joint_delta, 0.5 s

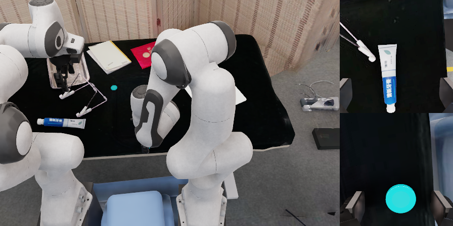R joints 16 9 19 -167 -24 174 105, 241 -32 16, 0 0 -100, -100 1 0, 64. L joints -1 -41 0 -155 0 113 45, 325 244 301, -2 -1 -100, -100 2 2, 85. Camera -498 -147 1190, 61 2 -79, 3 -100 0

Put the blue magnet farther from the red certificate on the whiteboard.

R491488516492517496496500
